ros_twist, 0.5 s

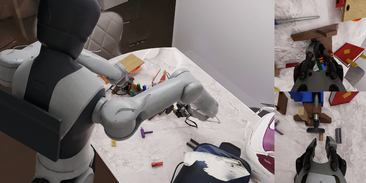R 487 -269 58, 26 67 -70, 96 -23 14, 31. L 513 54 44, 50 10 -86, 83 -36 44, 0. Camera -613 -669 1398, 60 35 -72, 50 -87 0

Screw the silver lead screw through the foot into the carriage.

right_twist: {linear: {x: 0.003, y: 0.009, z: -0.009}, angular: {x: 0.00, y: 0.00, z: 0.00}}
right_gripper: {position: 0.032}
left_twist: {linear: {x: 0.000, y: 0.000, z: 0.000}, angular: {x: 0.00, y: 0.00, z: 0.00}}
left_gripper: {position: 0.000}
